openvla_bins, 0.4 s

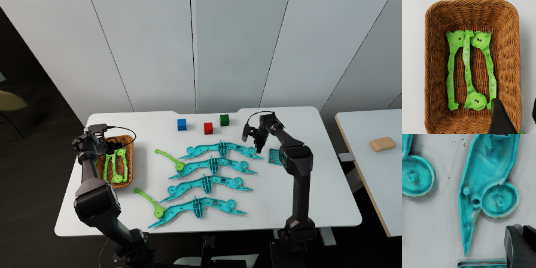R 298 60 1204, 1 53 85, 27 -82 51, 9. L -404 73 997, -4 22 98, 99 -13 7, 31. Camera 1095, -2 -56 -83

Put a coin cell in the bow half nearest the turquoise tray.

97 122 131 129 128 133 0 128 128 128 128 128 128 80
